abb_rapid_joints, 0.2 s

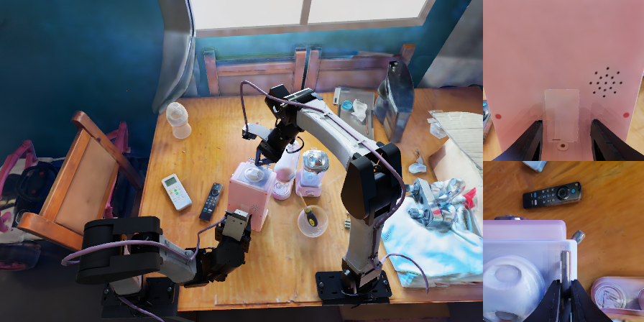R joints 25 111 102 -73 -30 -35, 320 -54 190, -12 50 -86, 87 -37 -33, 7. L joints -82 99 21 53 -55 -21, 184 -1 104, 89 -39 -25, -40 -92 0, 36. Camera -120 -10 861, 55 1 -83, -3 -100 -3
T_ROB_R: MoveAbsJ [25.5,111.4,101.7,-73.1,-29.9,-35.1], vmax, fine, tool0;
T_ROB_R: g_MoveTo 7.5;
T_ROB_L: MoveAbsJ [-81.6,99.3,20.9,53.0,-55.3,-21.5], vmax, fine, tool0;
T_ROB_L: g_MoveTo 35.7;

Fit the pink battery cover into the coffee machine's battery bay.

T_ROB_R: MoveAbsJ [25.8,112.6,100.8,-75.0,-32.5,-36.2], vmax, fine, tool0;
T_ROB_R: g_MoveTo 0.0;
T_ROB_L: MoveAbsJ [-82.5,97.9,19.9,52.3,-56.6,-22.3], vmax, fine, tool0;
